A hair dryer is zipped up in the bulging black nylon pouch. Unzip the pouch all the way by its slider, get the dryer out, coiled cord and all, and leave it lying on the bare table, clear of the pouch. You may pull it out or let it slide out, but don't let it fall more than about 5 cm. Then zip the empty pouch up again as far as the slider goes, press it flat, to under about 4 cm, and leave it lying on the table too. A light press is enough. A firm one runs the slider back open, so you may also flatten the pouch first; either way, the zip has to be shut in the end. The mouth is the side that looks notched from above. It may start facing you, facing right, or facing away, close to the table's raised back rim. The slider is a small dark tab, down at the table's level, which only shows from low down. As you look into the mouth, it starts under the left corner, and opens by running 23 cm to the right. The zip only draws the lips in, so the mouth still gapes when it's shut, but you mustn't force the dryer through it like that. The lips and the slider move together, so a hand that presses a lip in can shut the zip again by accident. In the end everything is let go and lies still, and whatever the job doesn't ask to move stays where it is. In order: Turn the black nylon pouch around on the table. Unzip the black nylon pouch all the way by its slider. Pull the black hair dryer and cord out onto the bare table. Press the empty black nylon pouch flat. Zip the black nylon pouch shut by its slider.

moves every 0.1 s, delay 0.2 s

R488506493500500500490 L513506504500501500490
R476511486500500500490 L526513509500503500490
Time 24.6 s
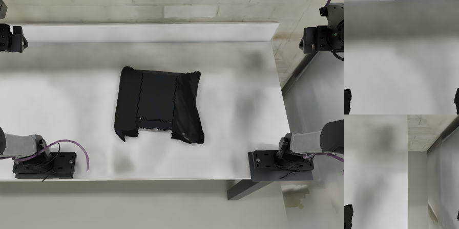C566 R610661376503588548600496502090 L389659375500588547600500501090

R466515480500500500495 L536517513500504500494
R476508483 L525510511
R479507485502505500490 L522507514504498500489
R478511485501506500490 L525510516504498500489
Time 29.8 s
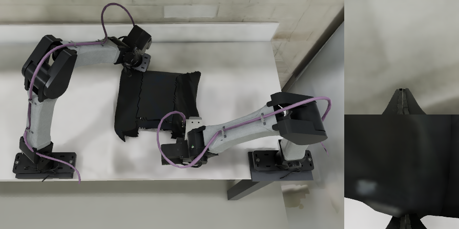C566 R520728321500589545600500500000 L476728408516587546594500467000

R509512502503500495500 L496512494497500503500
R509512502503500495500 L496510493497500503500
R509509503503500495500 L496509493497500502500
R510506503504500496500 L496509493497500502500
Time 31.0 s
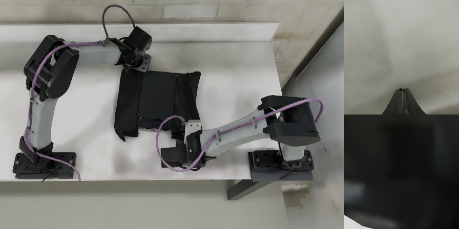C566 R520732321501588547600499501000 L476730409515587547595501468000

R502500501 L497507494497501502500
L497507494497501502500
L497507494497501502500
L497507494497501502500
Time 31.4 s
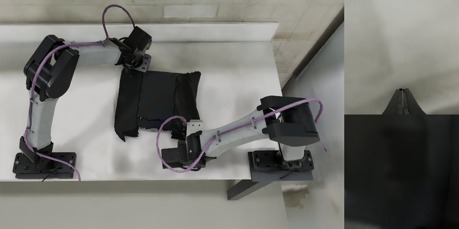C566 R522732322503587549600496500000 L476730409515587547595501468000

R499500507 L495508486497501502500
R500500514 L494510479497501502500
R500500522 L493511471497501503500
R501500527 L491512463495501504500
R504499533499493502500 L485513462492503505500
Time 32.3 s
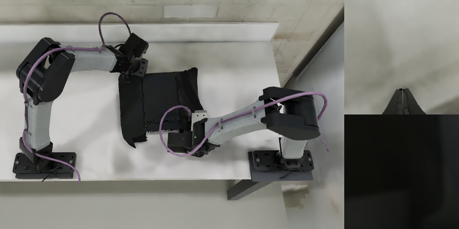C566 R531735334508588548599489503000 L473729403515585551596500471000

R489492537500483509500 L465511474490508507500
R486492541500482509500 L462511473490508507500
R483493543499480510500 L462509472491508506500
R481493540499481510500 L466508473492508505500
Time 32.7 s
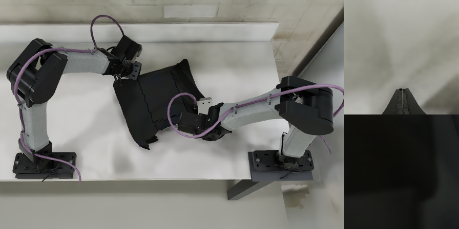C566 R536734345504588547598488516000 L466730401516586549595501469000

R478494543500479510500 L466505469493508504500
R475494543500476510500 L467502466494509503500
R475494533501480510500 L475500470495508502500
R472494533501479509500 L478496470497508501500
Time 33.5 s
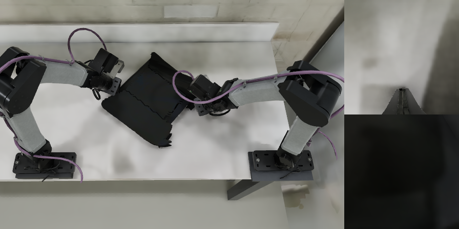C566 R534734367489590543591492541000 L448735382514591539592503460000

R465493531501480508500 L485486478502505497500
R461493534501479508500 L485485476502504497500
R458493534501478508500 L486485475503504497500
R461492531502481508500 L489484480504503497500
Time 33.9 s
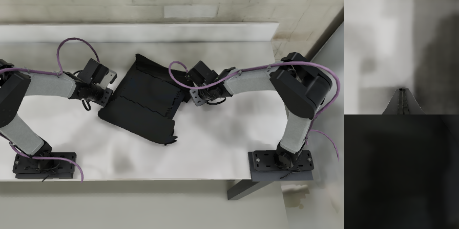C566 R529735375483590539584493553000 L442735372515592537590503456000

R459494528501481507500 L490484480504503497500
R459494528501480506500 L493483480505504496500
R459494527501482506500 L495483483506504495500
R461494523501483506500 L496483484506503495500
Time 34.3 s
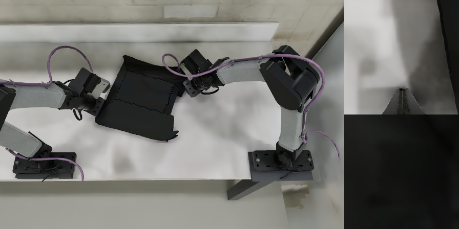C566 R521734385477590537576494564000 L436735361515592535589503454000

R465495518500484506500 L499482489506503495500
R478495511500487506500 L497481498506502495500
R491494504500490506500 L495480507507501494500
R501493498500492506500 L494479516508500494500
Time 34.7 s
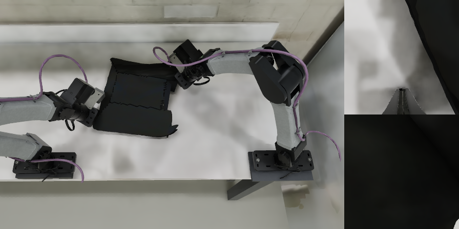C566 R513734391472590534569494572000 L432735352515593532587503451000

R504492497500494506500 L495478520509500494500
R502486500501494507500 L498477521510501493500
R502484501501495507500 L501476522510502493500
R502483502502496507500 L503476523511502493500
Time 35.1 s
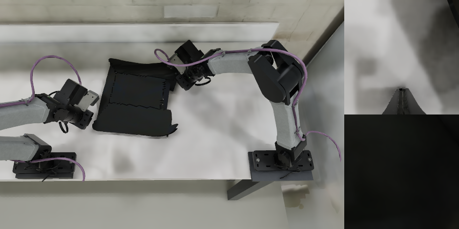C566 R516736389472591531566495575000 L427735351514595529588502452000

R501483502502497507500 L504476524512502493500
R501482503502497507500 L504475525513502493500
R500481504503497507500 L503475526513502492500
R497481505503497507500 L505476525513502493500
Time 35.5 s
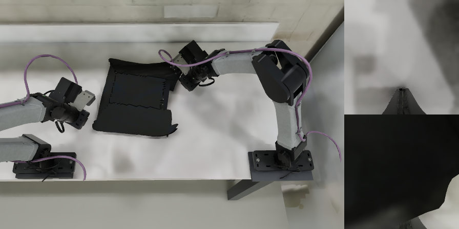C566 R519736388472591530566495575000 L424735350514595528588501452000

R494481505503496507500 L508477523512502493500
R491481506503496508500 L510477523512502493500
R491481507503497508500 L510477524513501493500
R491481506503497508500 L510477525513500493500
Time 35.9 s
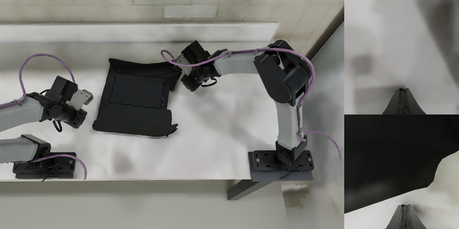C566 R521736388472591530566495575000 L423735350515595527587500451000

R491481506503497508500 L510477525514500494500
R492483506503497507500 L510478524513500494500
R492486506503498506500 L508482520510500495500
R494493504502499504500 L506488515506500497500
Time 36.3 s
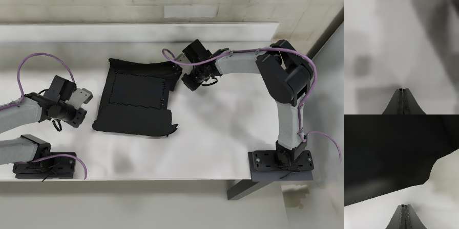C566 R520733388468590530565497576000 L424732353518593533587501451000

R496498502 L504492510504500498500
R498500501 L503496505
hold
hold
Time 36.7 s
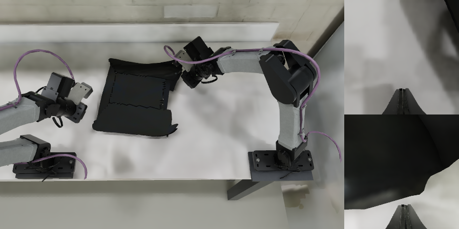C566 R518731389465588531564499577000 L425729357520590538587501451000

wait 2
R502498485 L500487498
R503495471 L500473497
R504491460 L500462495
R498489469 L498472492
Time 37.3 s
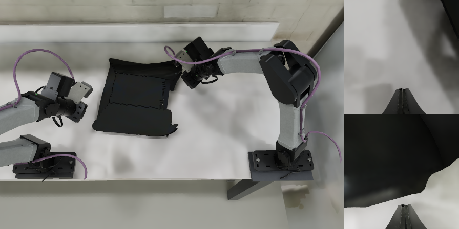C566 R520732386465589530564499577000 L426725358521589540587501451000

R497488470 L495479486494499503500
R501491469502503500500 L493481482492499504500
R504492460501503499500 L494471484493499503500
R502492470 L494476488495499503500
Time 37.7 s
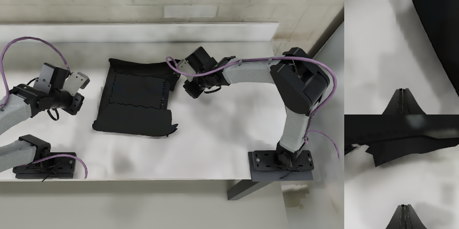C566 R520728374464588530562499578000 L426714358522588542587502450000

R500492472502502500514 L492480491494499500514
R502495469502502501506 L489483492492499499508
R503498467 L490483494493500497506
R499498468503495505504 L489483502494502491514
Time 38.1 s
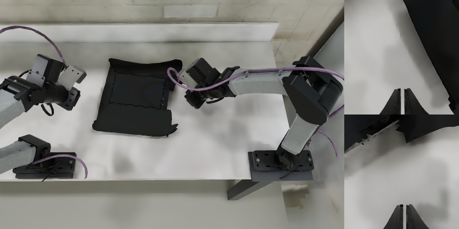C566 R521726363463588530561499579008 L425704358523588541588500452010

R494497472505490509510 L487488506492504485516
R492500472507485512517 L485490512491506480526
R486499471508481515511 L490488514493509477517
R481498472509478517516 L495486514495512474526
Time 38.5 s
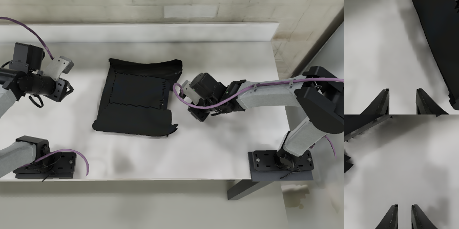C566 R523727352456585529555500584016 L418698363531586540590488457030

R478496473509477518511 L497485514496512473518
R479492482507482515506 L503488506498511479510
R479490484507483515511 L504488505498509480517
R480489484507484514511 L504487503498508481517
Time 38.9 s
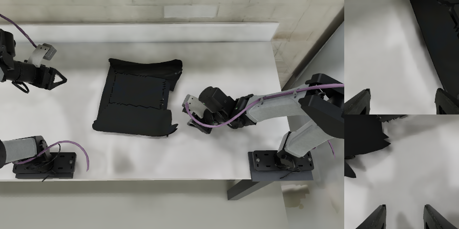C566 R522729344443579523539501592032 L412695370548580536584469455056

R484493481507484513507 L500487507496506481510
R486494485505488510500 L502492502496505485500
R487493488504490509511 L505493498496504486517
R488495489504491508511 L505492497496504487517
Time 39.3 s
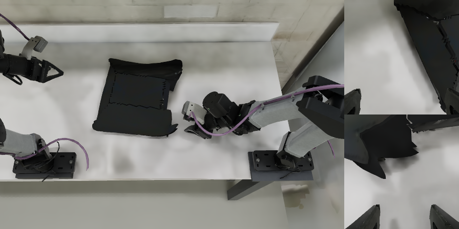C566 R519729339432571518526501597043 L409692375561572534576458451073

R491498488503491506506 L502493499496503487509
R493501488502491505500 L502494500496502488500
R493502488502492505500 L503494498495502488500
R494504488502492504500 L503493499495502488500
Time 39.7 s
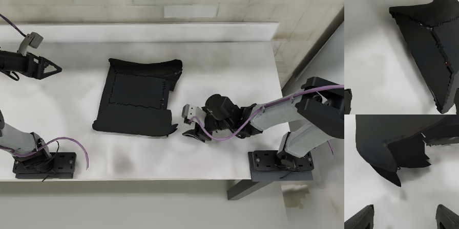C566 R516727336425564515518499598053 L408690377568566532571451449089

R495505487502492504500 L502493500495502488500
R495503490501494503500 L503495497495501490500
R495502493501495502500 L505496494496501492500
R496502495500497501500 L506497493496501493500
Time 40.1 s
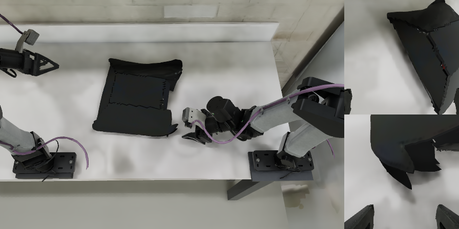C566 R516727334422561511513498599053 L406689379572562530567447448089

R497503495 L506497493496500494500
R498504496 L506498494495500494500
R498505496 L505498494495500494500
R498504496 L504498495496500495500
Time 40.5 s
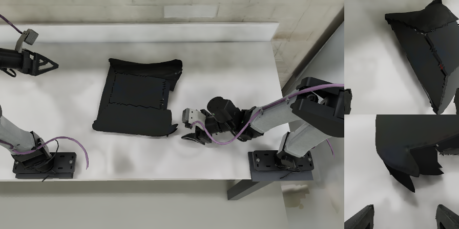C566 R515727334421560511511498599053 L407688379574561530566446448089

R499502497 L503499496497500497500
L502499498
hold
hold
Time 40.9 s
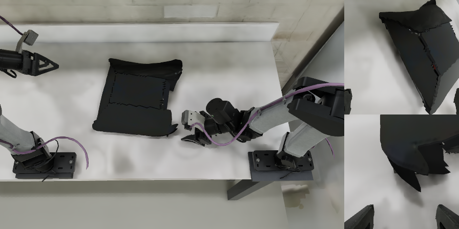C566 R515728332421561509510498599053 L408688378576559528564441450089

hold
hold
R493505502
R487510503
R481514504501500501500
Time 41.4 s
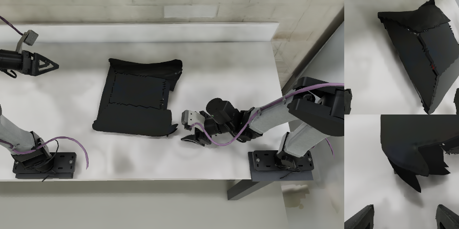C566 R515728332421561509510498599053 L408688377576558528563441450089

R477509506502500503500
R480501507502501504500
R481497508502502504500
R482496508502502504500
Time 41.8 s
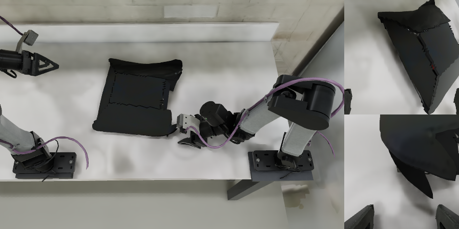C566 R511734332422562506507499600053 L408688377576558528563441450089

R484500507502503502500
R488501507501503501500
R490500507501503501500
R490499507500504501500
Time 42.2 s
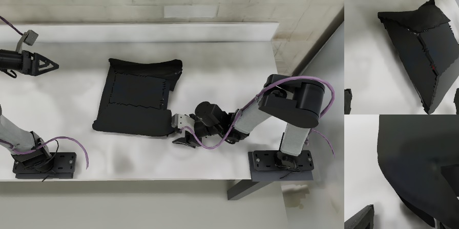C566 R506735332421560507506497600053 L408688377576558528563441450089

R489500507500504501500
R488501506500503501500
R491501506500503500500
R494500506500503500500
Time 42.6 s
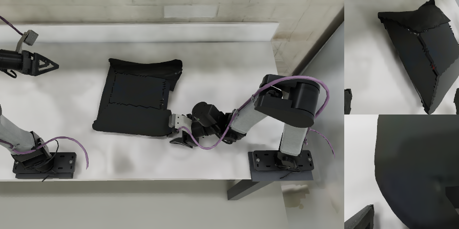C566 R504735332420560507507497600053 L408688377576558528564441450089

R496499505500503500500
R498500505500503500500
R498500505500503500500
R498500505500503500500
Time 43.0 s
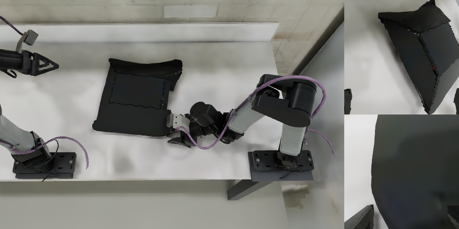C566 R503735333420560507507497600053 L408688378576558528564441450089

R498500504500503500500
R498500503
hold
hold
hold
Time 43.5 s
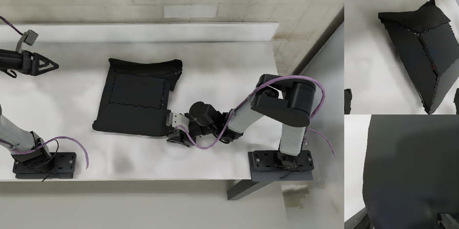C566 R502735334420560509509497600053 L408688378576558528564441450089

hold
R500500499500500500460
R500500499500500500460
R500500500500500500471
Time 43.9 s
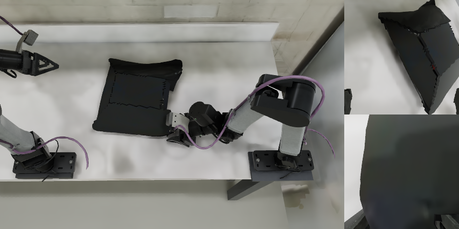C566 R502735334420560509510497599035 L408688378576558528564441450089

R501500501500500500487
R501500500500500500487
R501500500500500500487
hold
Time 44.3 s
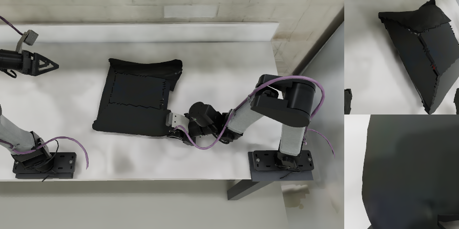C566 R502735334420560509510497600019 L408688378576559528564441450089

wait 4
R501500502
R501500503
R503500516
R505500528
R506500540
R507500543
R507500542
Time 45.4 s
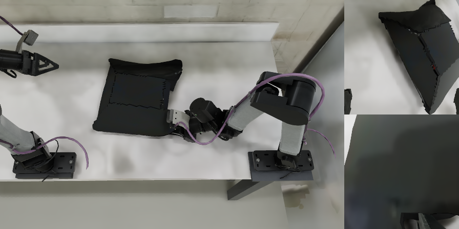C566 R503735340420559509510497599019 L408688378576559528564441450089

R507500541
R505500527
R504501524
R504501521
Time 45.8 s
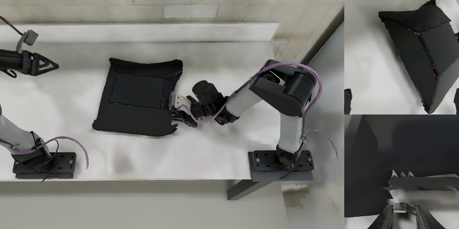C566 R505735354420559511511497599019 L408688378576559528564441450089

R504501523
R502501516
R502501512
R502501511
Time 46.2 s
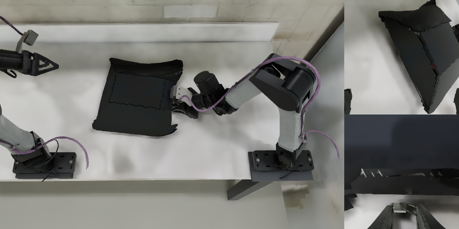C566 R506735361420559511511497599019 L408688378576559528564441450089

R502501512499497499490
R501501510499497499490
R501501508499497499490
R501501507
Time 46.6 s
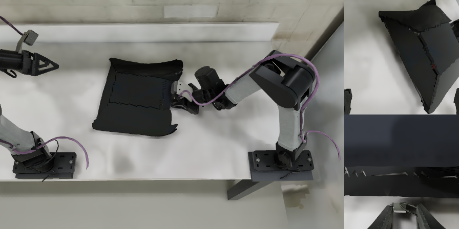C566 R506735365420559511511497599019 L408688378576559528564441450089

R501501507
R501501507
R500501504
R500502502
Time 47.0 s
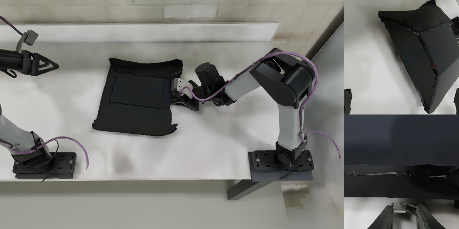C566 R507735368420559510511497599019 L408688378576559528564441450089

hold
hold
hold
hold
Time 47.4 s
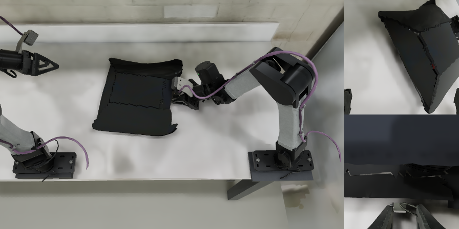C566 R507735368420559510511497599019 L408688378576559528564441450089

R500501498
R500501497
R500501497
R500501497
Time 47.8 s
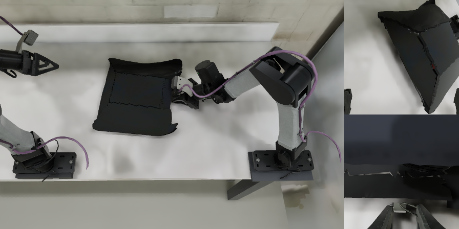C566 R506735369420560510510497599019 L408688378576559528564441450089

R500501497
R501501497
R501501497
R503502511 L506506499495497494500
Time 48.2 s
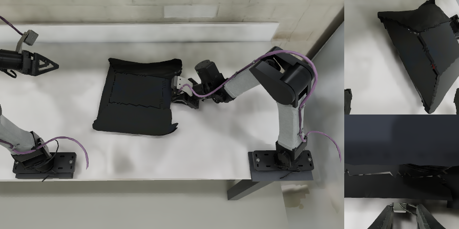C566 R506735369420560509509497600019 L408688378576559528564441450089

R505502525 L512511498490495489500
R506502536 L518517497485493485500
R507503540498500500490 L523520496483492481500
R507503539 L524520498482492480500
R507503538 L523518499482491479500
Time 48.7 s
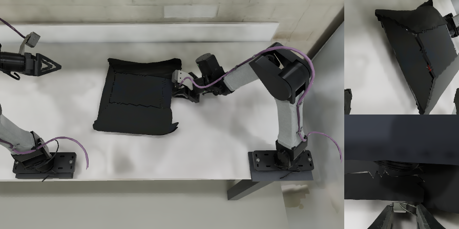C566 R507735379420559508509497600019 L411692377579555526561431460089

R507504537 L523517500483490479500
R507504536 L523517500482490478500
R505504523 L523516500483490478500
R505505512 L522516502483490478500
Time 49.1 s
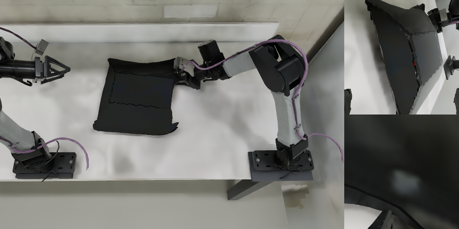C566 R508735392419559507507498600019 L417698376586545524550416478089

R506504508 L521516501483490479500
R506504507500503498490 L521516502483490479500
R506504507499503498490 L518518503486492481500
R506504507499503498490 L516519504489493483500
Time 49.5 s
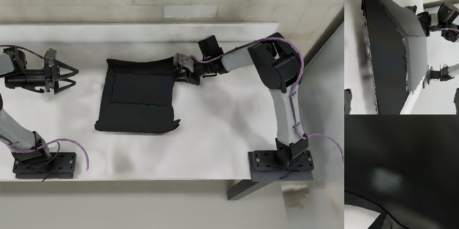C566 R508735393419558505505499600019 L424705375591533526535406498089

R506504506499503498490 L512519506494495488500
R506504506499504498490 L509518506498497492500
R506504505499504498490 L506515506501499495500
R505504505499503498490 L504508504503500496500
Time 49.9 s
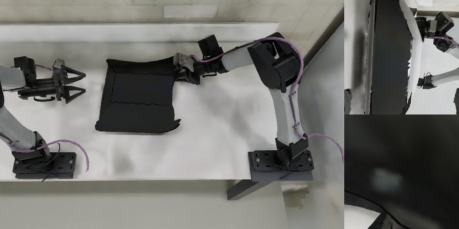C566 R508735394419558504504499600019 L428712375592527529524404512089

R505503505499503498490 L504507500503501496500
R504503503499503499490 L505508497502501497500
R503503503 L505510495501501497500
R502503502 L505511494500501497500
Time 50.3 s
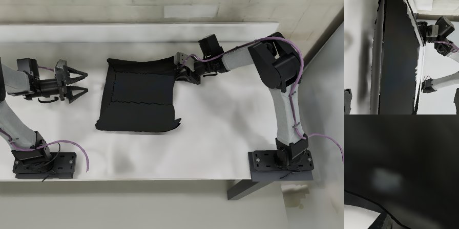C566 R509735394419558504505500600019 L428716377592525531523403511089

R502502501 L504510495501501497500
R501502501 L505510495501502498500
R501502501 L505509494501502498500
R501502501 L504506494
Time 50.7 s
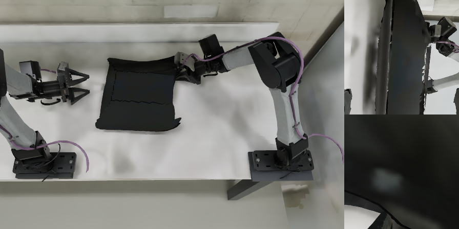C566 R509735394419558504506501600019 L429719377592524531522403511089

R501502501 L503504494
R501502501 L503503494
R501502501 L503502493
R501501501 L503503493
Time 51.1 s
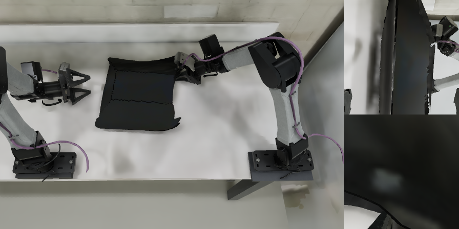C566 R509735394419558505507502600019 L429720378592524531522403510089

R501501501 L503503492
R501501502 L503502493
R501501501 L502500496
hold
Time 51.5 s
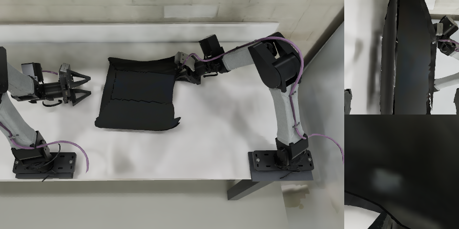C566 R509735394419558505507502600019 L430721376593524530521403511089

hold
hold
hold
hold
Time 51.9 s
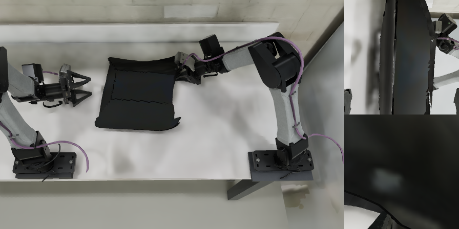C566 R509735394419558505507502600019 L430720376593522529520403509089

R501501501502499499516
R501501501502500499516
R501501501502499499513
R499501495
